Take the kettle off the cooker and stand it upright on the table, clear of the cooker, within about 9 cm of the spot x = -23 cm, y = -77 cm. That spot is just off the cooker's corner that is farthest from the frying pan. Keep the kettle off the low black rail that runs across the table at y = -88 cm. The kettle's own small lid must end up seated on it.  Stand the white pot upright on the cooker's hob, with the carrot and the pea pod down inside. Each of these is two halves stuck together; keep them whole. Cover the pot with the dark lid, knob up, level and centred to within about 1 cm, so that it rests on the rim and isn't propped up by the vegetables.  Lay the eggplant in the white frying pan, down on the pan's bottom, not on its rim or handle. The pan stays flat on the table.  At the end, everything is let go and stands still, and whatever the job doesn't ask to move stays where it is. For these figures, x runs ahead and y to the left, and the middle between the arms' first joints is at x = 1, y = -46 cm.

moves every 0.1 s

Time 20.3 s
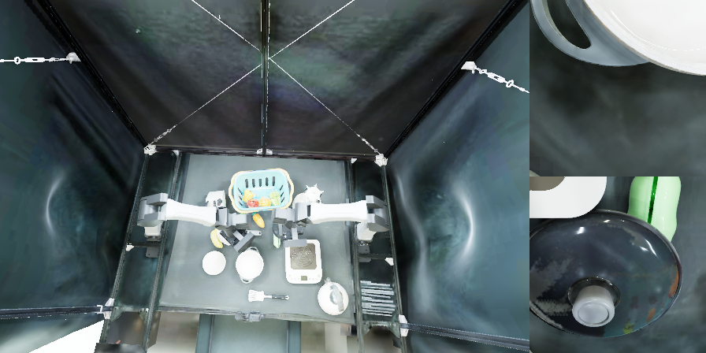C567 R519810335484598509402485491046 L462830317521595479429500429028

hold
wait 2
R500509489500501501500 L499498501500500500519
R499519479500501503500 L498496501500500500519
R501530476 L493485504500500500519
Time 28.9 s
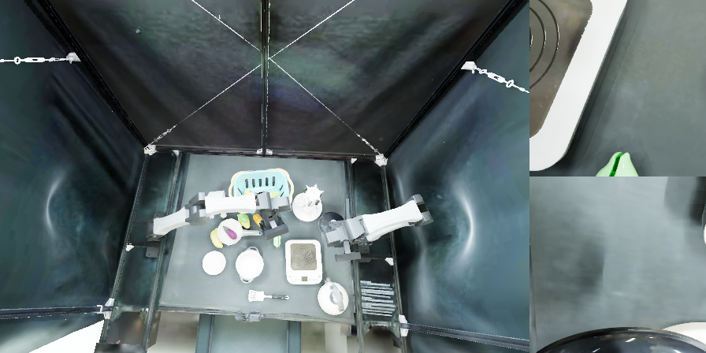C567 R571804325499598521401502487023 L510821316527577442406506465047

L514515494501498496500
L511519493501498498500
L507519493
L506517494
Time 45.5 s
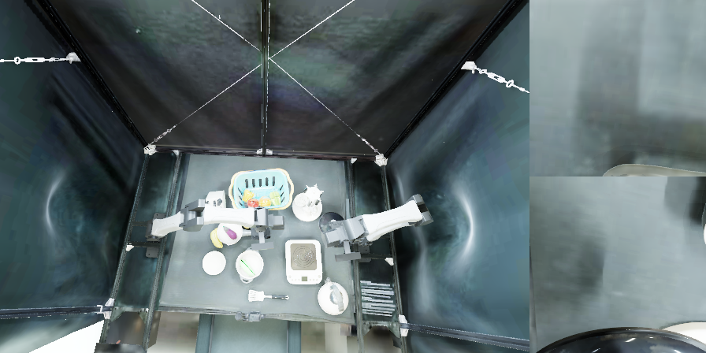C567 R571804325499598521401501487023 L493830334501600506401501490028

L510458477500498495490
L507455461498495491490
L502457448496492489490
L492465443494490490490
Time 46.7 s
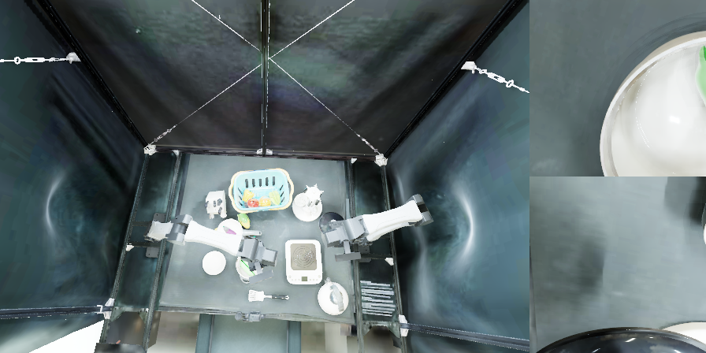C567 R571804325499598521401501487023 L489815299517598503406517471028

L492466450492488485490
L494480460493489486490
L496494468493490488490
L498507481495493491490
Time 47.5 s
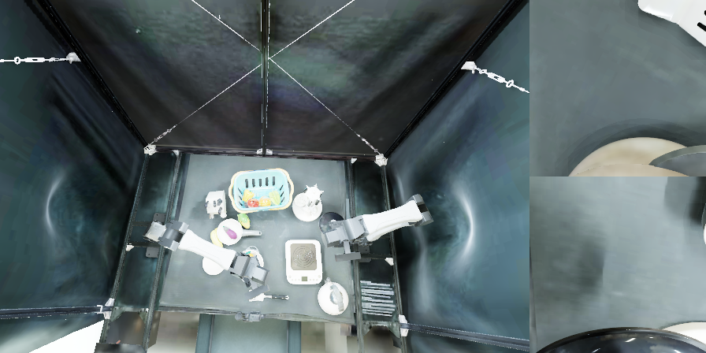C567 R571804325499598521401501487023 L486823286524597501410523462028

L506497495497498493490
L504495495497499495490
L503494496497499495490
L503495496497499496490
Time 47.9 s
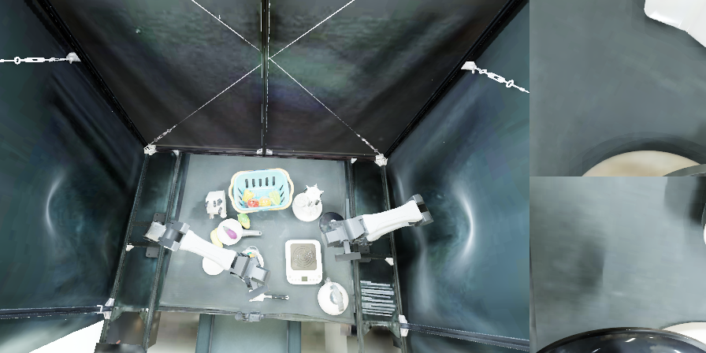C567 R571804325499598521401501487023 L487826286526596501411525462028

L501497497498499497490
L499499497498499498490
L498502497
L498501497
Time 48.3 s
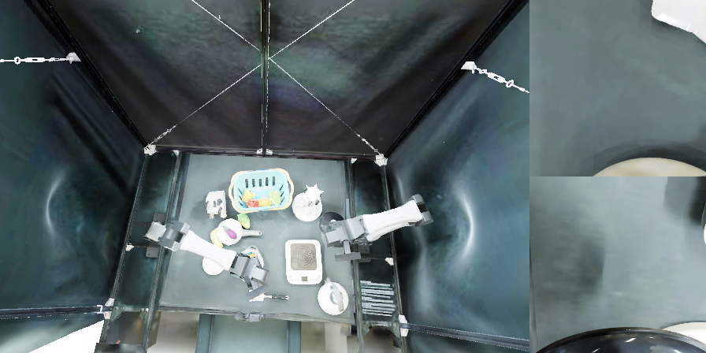C567 R571804325499598521401501487023 L487827286527596501411526462028

L497498497
L499494496
L499494496
L499494496
L499494496
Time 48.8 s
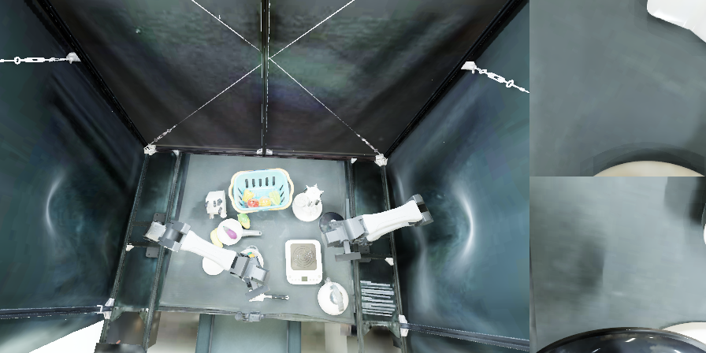C567 R571804325499598521401501487023 L487828287527596501411526462028

L499494496
L499494497
L498494497
L498494498
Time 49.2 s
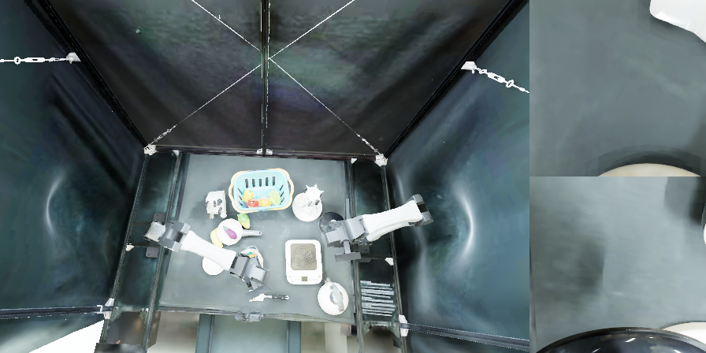C567 R571804325499598521401501487023 L487828287528596501412526461028

L499493498
L500494499
L500494499
L500495499
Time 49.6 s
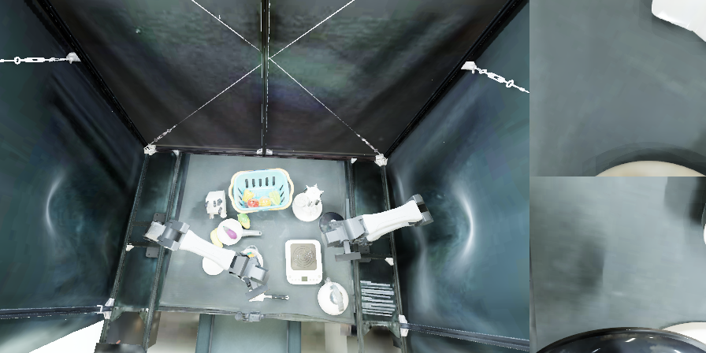C567 R571804325499598521401501487023 L487827286529596501412526460028

L500497499
hold
hold
hold
L499498500500500501514
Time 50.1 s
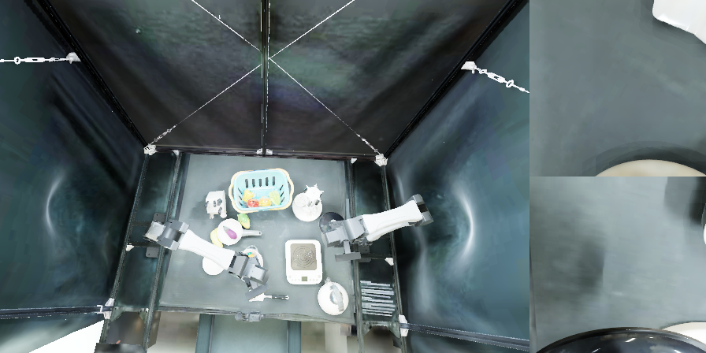C567 R571804325499598521401501487023 L487826286529596500412527460028

L499496500500499501512
L494485500498497502512
L491474500497494502500
L494470499494487500500
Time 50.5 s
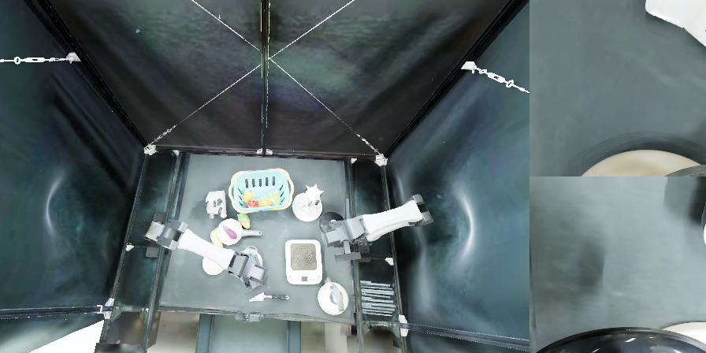C567 R571804325499598521401501487023 L485824286527596500413524457039

L500470498491481497500
L504477497489477496500
L504485498488476496500
L505490499489475496500
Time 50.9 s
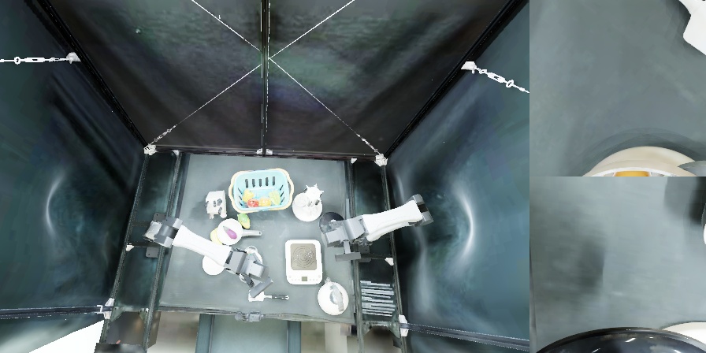C567 R571804325499598521401501487023 L485817285531595496424523439039

L506490498489474495500
L509491497488474493500
L512491496488474491500
L513492497489474490500
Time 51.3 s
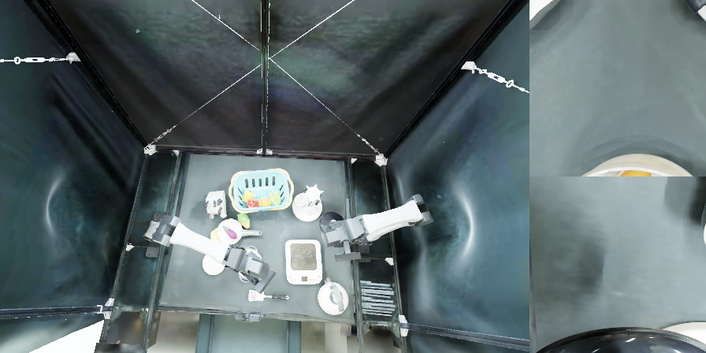C567 R571804325499598521401501487023 L486814284536593495442519421039

L513495498490473490500
L513498498491473489500
L513499499492473489500
L514499499493473488500
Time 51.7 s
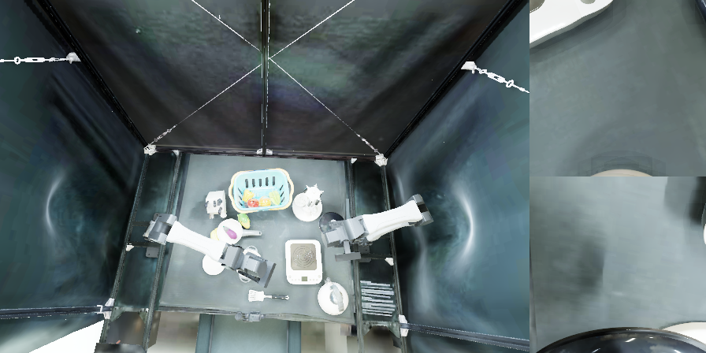C567 R571804325499598521401501487023 L486813282543590495463513408039

L515497498494473486500
L516496498495472485500
L515496498496472485500
L515497497496473485500
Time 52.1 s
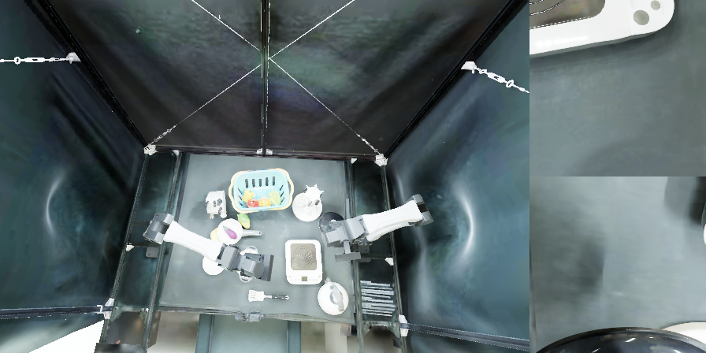C567 R571804325499598521401501487023 L488812282552585503488510401039

L514498498497473485500
L514498500498472484500
L515498501499471483500
L514498501500470483500
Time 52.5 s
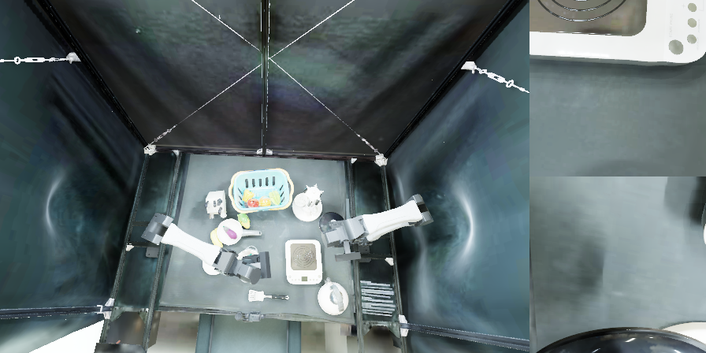C567 R571804325499598521401501487023 L490813280559580514513508401039

L512498503501470483500
L511500504502470484500
L509504506503471486500
L508507506505471487500
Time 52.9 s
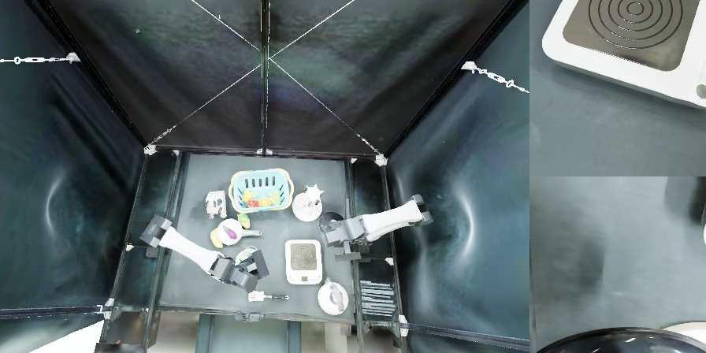C567 R571804325499598521401501487023 L491810280564571529538504408039

L507511506507471488500
L506515506509472490500
L503519506510472491500
L502519507510477494500
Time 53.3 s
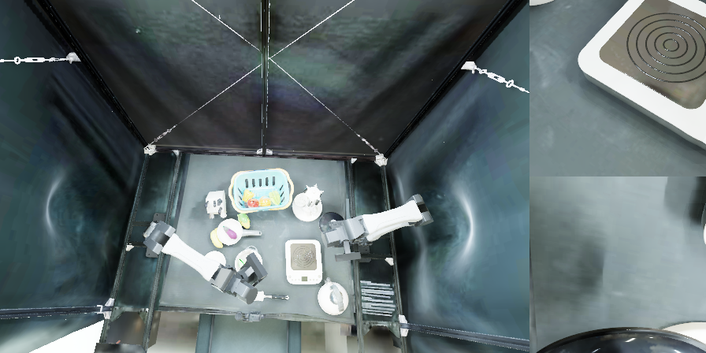C567 R571804325499598521401501487023 L493809278563562546559499420039

L503516506508482495500
L504513505507486496500
L505511503507488497500
L505512501507491498500
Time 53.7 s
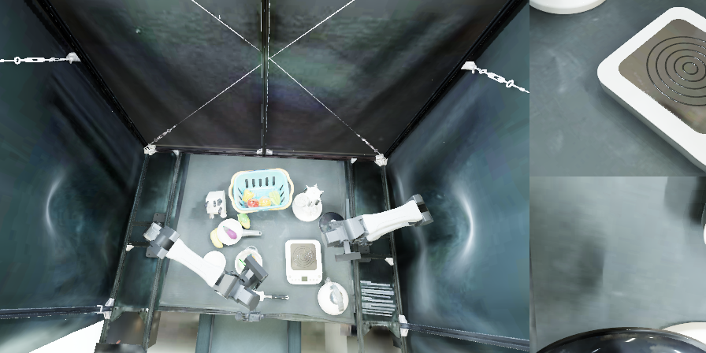C567 R571804325499598521401501487023 L495808278560558555569496428039

L502516502507494500500
L499518504507496502500
L499518505507497503500
L500518504507498502500
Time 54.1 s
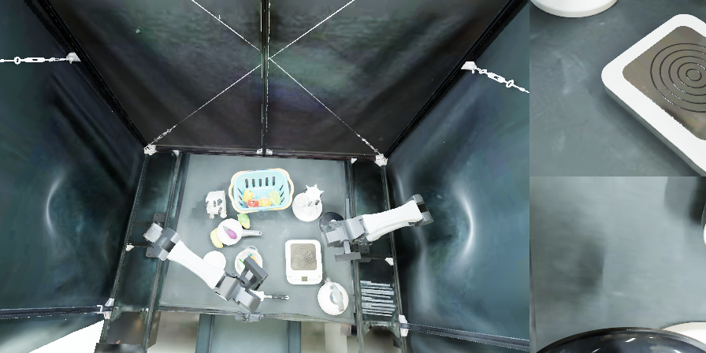C567 R571804325499598521401501487023 L495808278559557557572496430039

L501518503506498502500
L501518503506499502500
L501517502505499502500
L500511501504500502500
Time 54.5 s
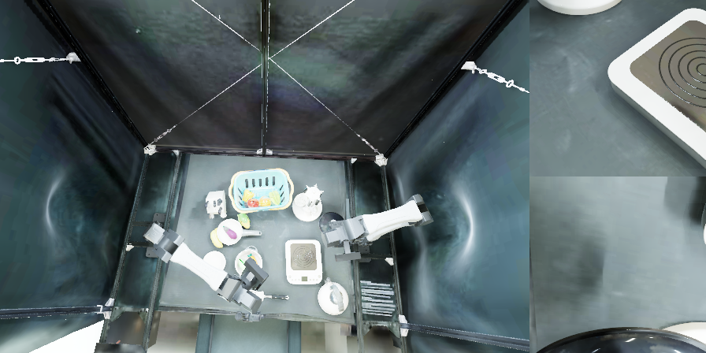C567 R571804325499598521401501487023 L495812279557556560572500431039

L501503500
L501498499
L501497499
hold
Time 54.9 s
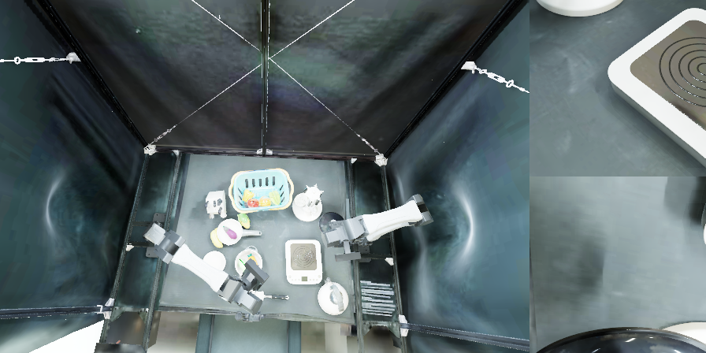C567 R571804325499598521401501487023 L495813279557555561572501431039

hold
hold
L500509500499500500490
L500516500499500499490
L500521500
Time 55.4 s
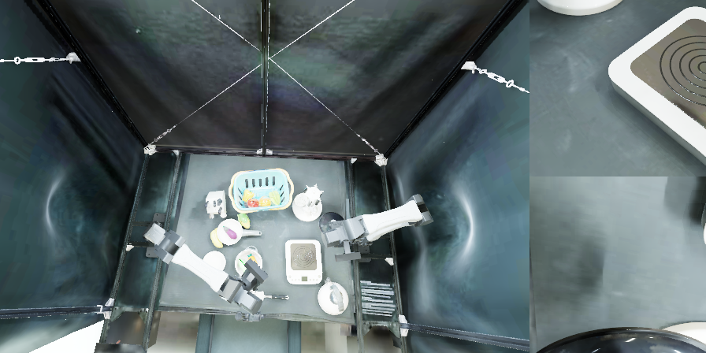C567 R571804325499598521401501487023 L495814279557555561572501431027

L500520500
L502516500
L503515499498500498500
L501516500
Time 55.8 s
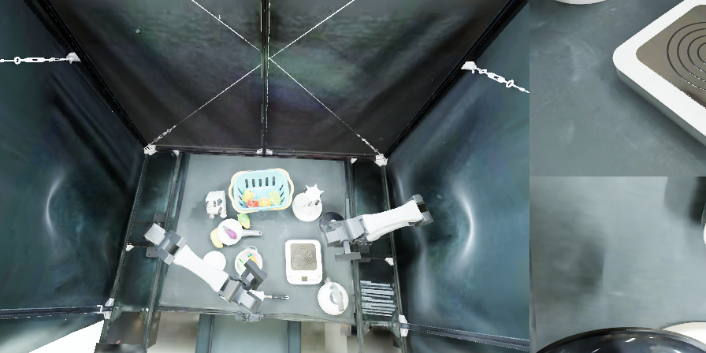C567 R571804325499598521401501487023 L494818279557555561572502431028

L501516501
L501516501
L501515501499500499500
L501514501
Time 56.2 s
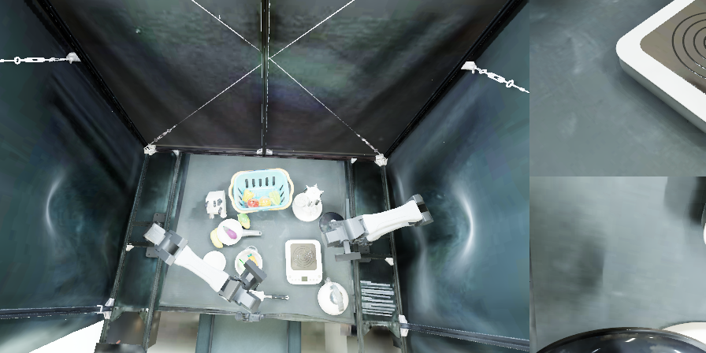C567 R571804325499598521401501487023 L494820280557555561572502431028

L502511500
L501510501
L502509500
L501509500
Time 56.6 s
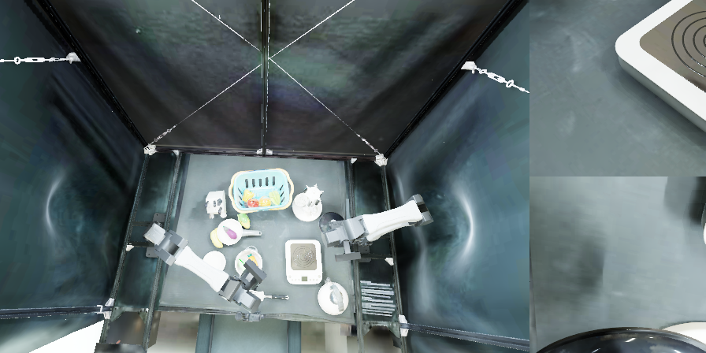C567 R571804325499598521401501487023 L494821280557555561572501431028

L501509501
L501509501
L501507501
L501504500
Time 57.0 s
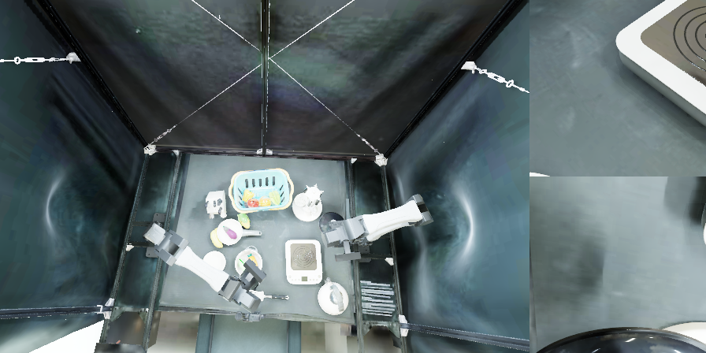C567 R571804325499598521401501487023 L494823280557555561572501431028

L501502500
hold
hold
hold
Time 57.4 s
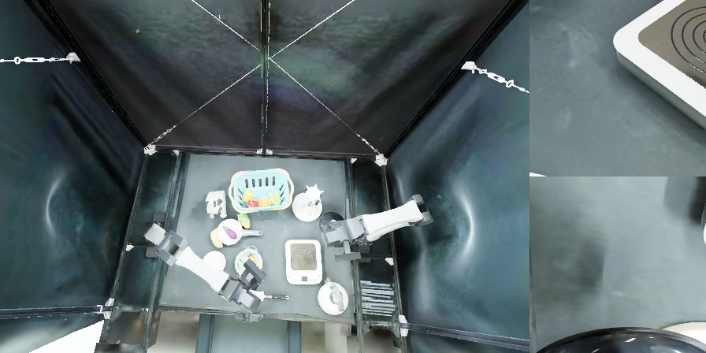C567 R571804325499598521401501487023 L494823280558555561572500431028

hold
L499501500500500501472
L499501500500500501472
L499501500500500501486
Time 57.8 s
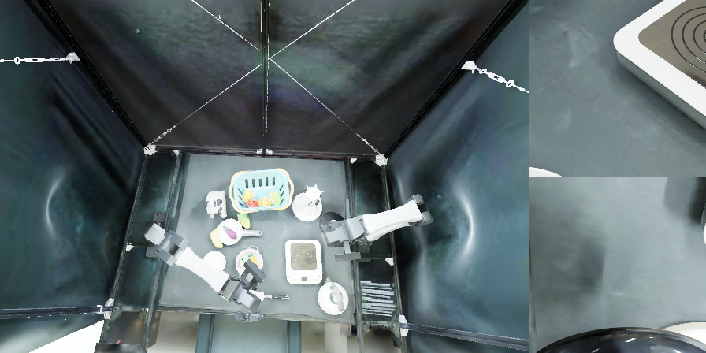C567 R571804325499598521401501487023 L494823280558554561572500431006

L499501500500500501495
L499501500500500501495
L499501500500500501495
L496495503502500504495
L493489506504500506495
L499476507506501509495
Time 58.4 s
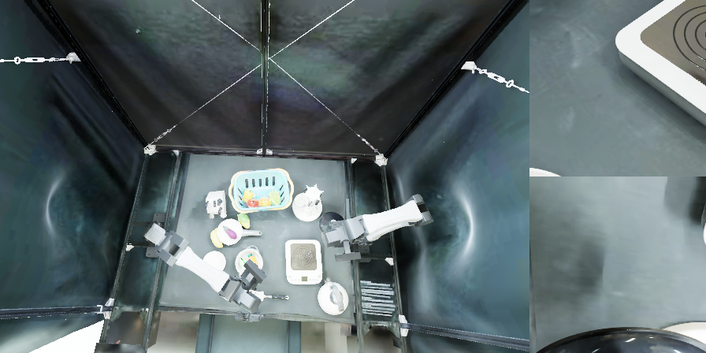C567 R571804325499598521401501487023 L493822280556555562572503431005

L505465507507502511495
L524455502505507507496
L537449501504512503496
L538458504504518502496
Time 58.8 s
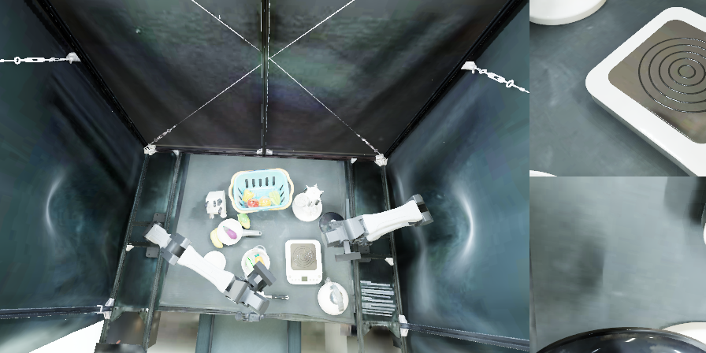C567 R571804325499598521401501487023 L502811279558555559567508427004

L537468505505522502496
L537479503504525501496
L539479499502528498496
L541476496500530496496
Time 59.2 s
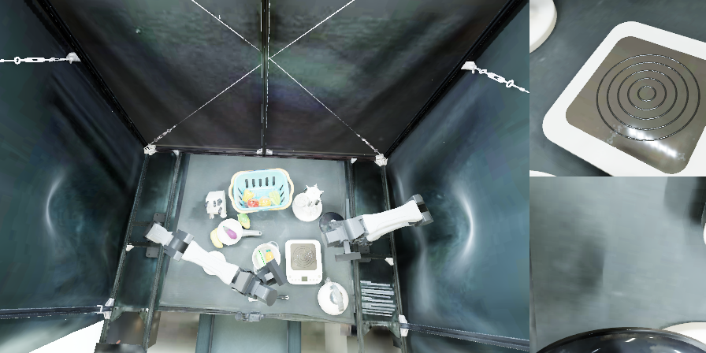C567 R571804325499598521401501487023 L511814281565558549549517414004

L544468494499531493496
L546458493497531491496
L546456493497530490496
L543459493498530491496
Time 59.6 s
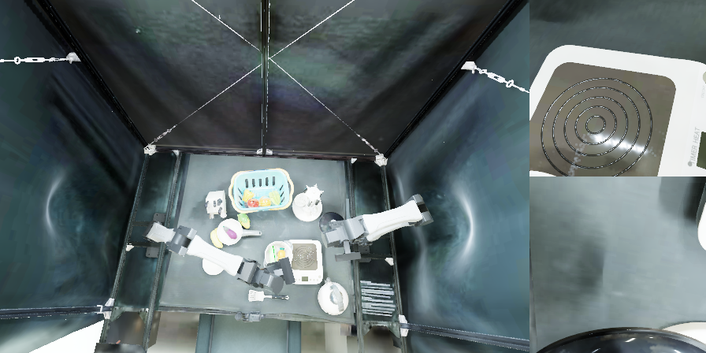C567 R571804325499598521401501487023 L521814281574560529524516404004

L543460492498530491496
L545463491497531491496
L545471490498532493496
L544479491498532493496
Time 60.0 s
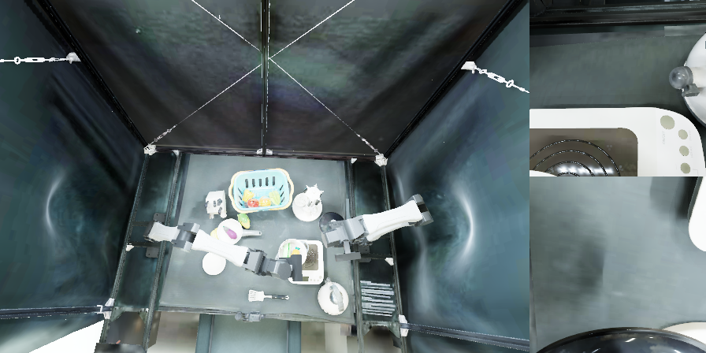C567 R571804325499598521401501487023 L533809281581559506499513401004

L540483491499530493496
L527484492499524494496
L518488493500516494496
L510492493500510494496
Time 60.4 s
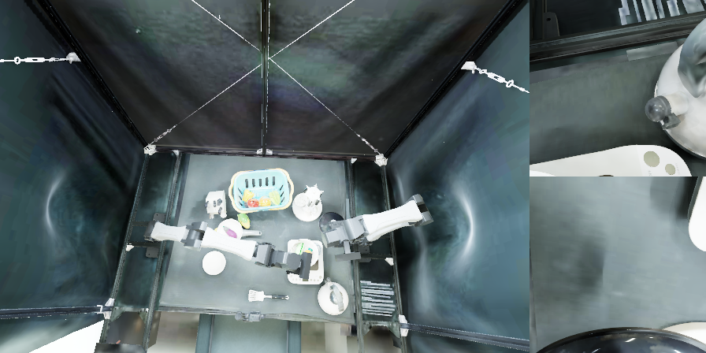C567 R571804325499598521401501487023 L541812280581558490480512403004

L509493494500507494496
L509491495499504493496
L508494497499503494496
L507496498500502495496
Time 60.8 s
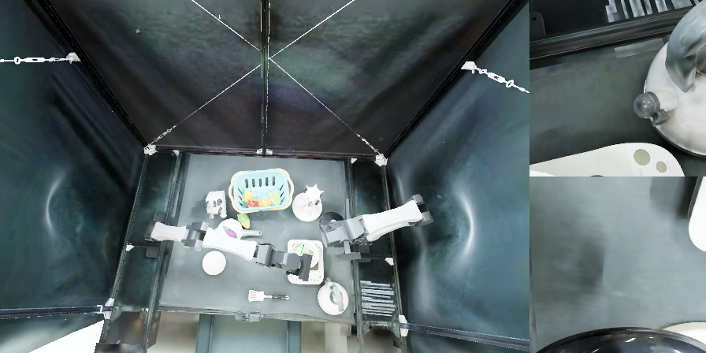C567 R571804325499598521401501487023 L541813279581557488477512403004

L507495499500502495496
L506497499500501495496
L505500499500501496496
L503502500500501497496
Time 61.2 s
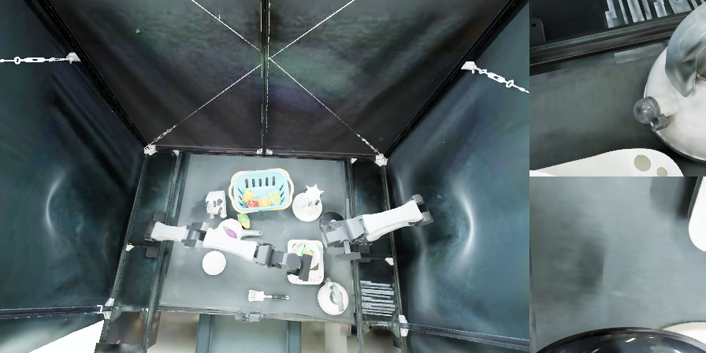C567 R571804325499598521401501487023 L542814279582555487477512403004

L502502500
L500502501
L499502501
L499502501
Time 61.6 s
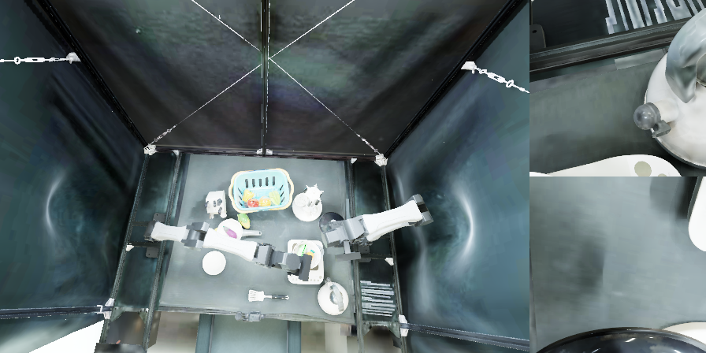C567 R571804325499598521401501487023 L543814279583554487477512403004

L498502501
L498502501
L498502501
L497502501
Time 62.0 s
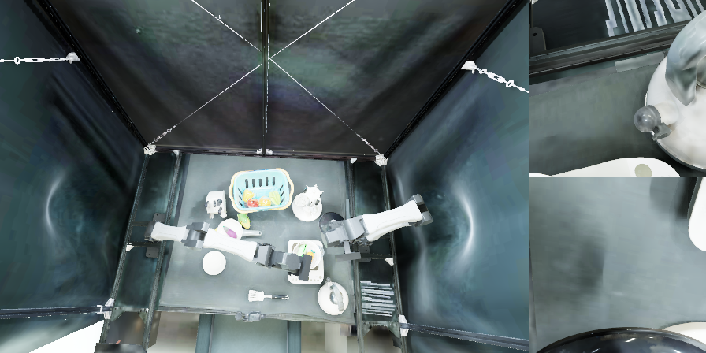C567 R571804325499598521401501487023 L543814279584553487477513404004

L497502501
L497502501
L497502501
L497502501
L497502501
L497502501500500502527
L497502501500500502527
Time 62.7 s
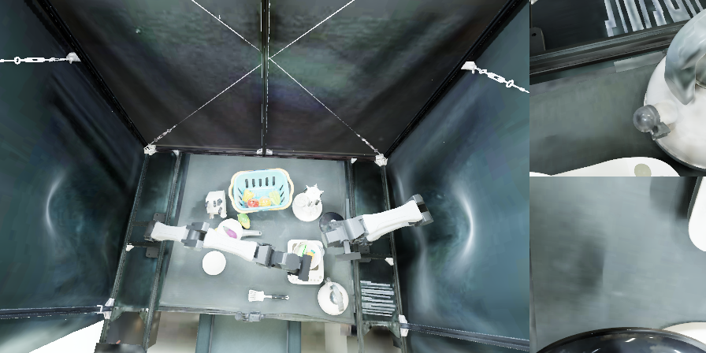C567 R571804325499598521401501488023 L543815279583554487476513404018

L497502501500500502524
L501494501
L502492501
L503492501
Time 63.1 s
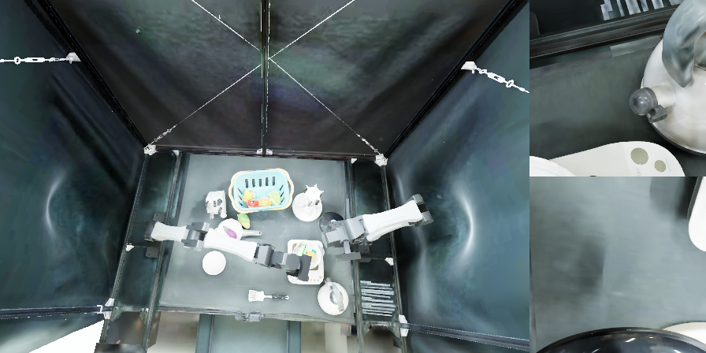C567 R571804325499598521401501488023 L542816279582556486476512404032

L502492501
L500484501500500500500
L497477502500500501500
L498461502500499499500
L500448501499499496500
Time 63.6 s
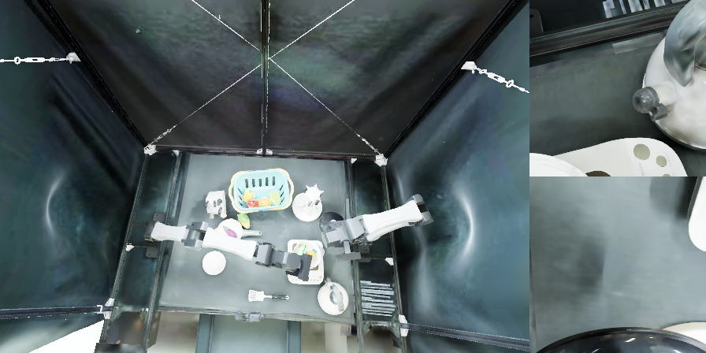C567 R571804325499598521401501488023 L540812280580558487476512404032

L495437501497498492500
L490430502495498489500
L476442506495497491500
L470447507494496491500
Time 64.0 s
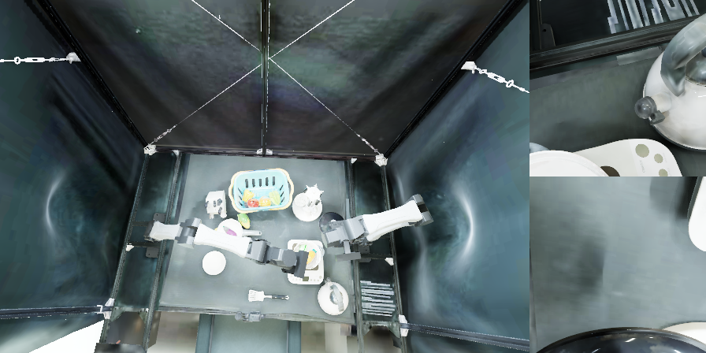C567 R571804325499598521401501488023 L534802281580558487476512404032

L467454508493495491500
L470458507492494490500
L477463505492494490500
L477468505493495491500
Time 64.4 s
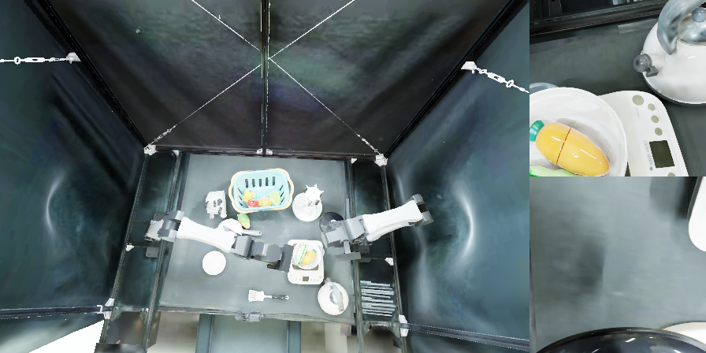C567 R571804325499598521401501488023 L520799285579560488479508403032

L475471506494495492500
L472475507494495493500
L480474505495495492500
L486473504495495491500
